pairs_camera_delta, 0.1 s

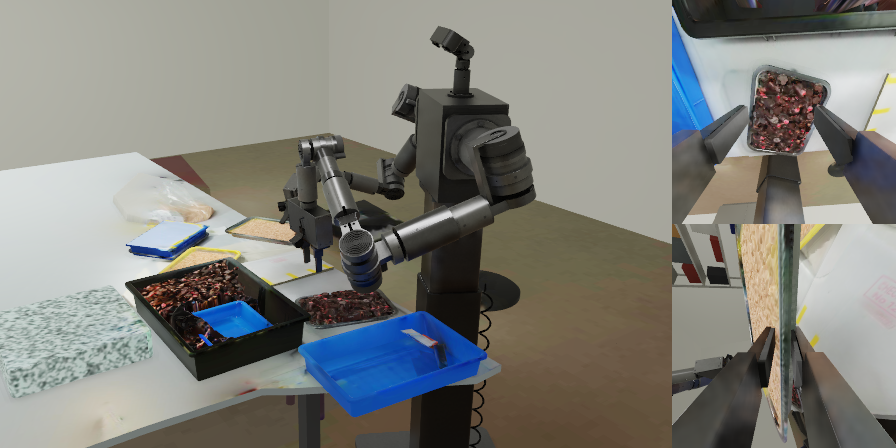R -164 -3 2133, -37 67 -64, 16 73 67, 12. L -60 99 1741, 5 91 40, -51 -32 80, 55. Camera 863, 0 -94 -34

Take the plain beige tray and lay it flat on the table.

R: position x=-21 y=-9 z=+59 rotation rx=+0.4 ry=+5.2 rz=+1.8 grip=-12 | L: position x=+3 y=+23 z=-6 rotation rx=+0.5 ry=-7.9 rz=-4.7 grip=+9
